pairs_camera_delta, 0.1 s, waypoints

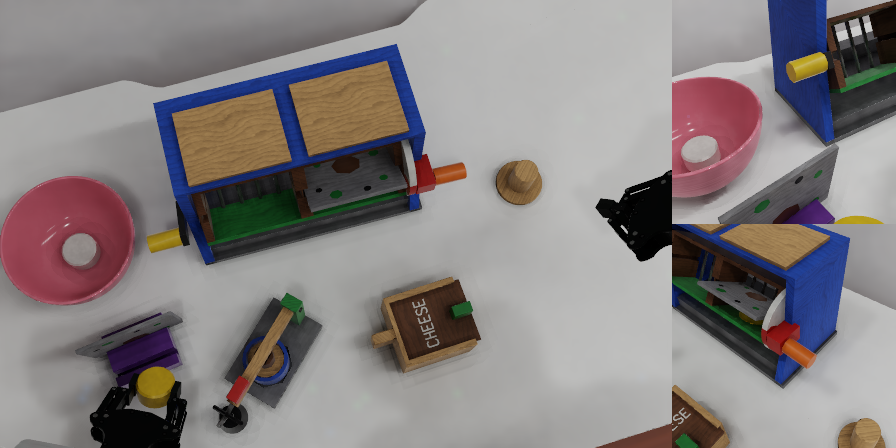R 269 -15 814, -57 -13 81, 54 -81 25, 0. L -189 174 851, 14 -53 84, 98 17 -5, 40. Camera 947, 0 -29 -96

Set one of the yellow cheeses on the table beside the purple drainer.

R: position x=-1 y=+0 z=+1 rotation rx=+0.1 ry=-0.1 rz=-0.2 | L: position x=+3 y=+28 z=+34 rotation rx=+0.0 ry=+0.7 rz=+1.9 grip=-13
